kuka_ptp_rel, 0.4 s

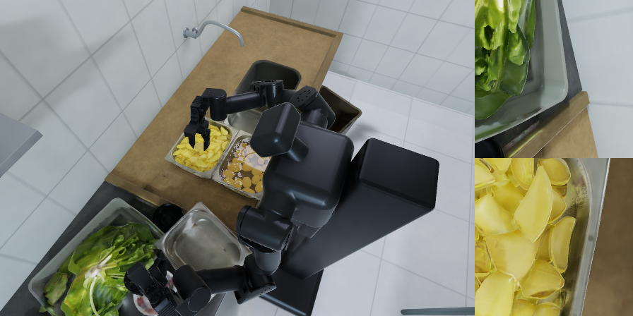R joints -47 -37 53 -97 21 35 86, 469 -135 137, -3 26 -97, 98 17 1, 52. L joints 4 7 47 -130 -30 47 -91, 379 434 242, 76 -32 -57, -39 -92 0, 103. Camera -13 443 1281, 21 -45 -86, -90 -43 0

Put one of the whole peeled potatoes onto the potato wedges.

R: PTP_REL {A1 -1.47, A2 1.20, A3 0.74, A4 3.90, A5 -3.20, A6 1.73, A7 -3.38}
R: GRIP(45.4)
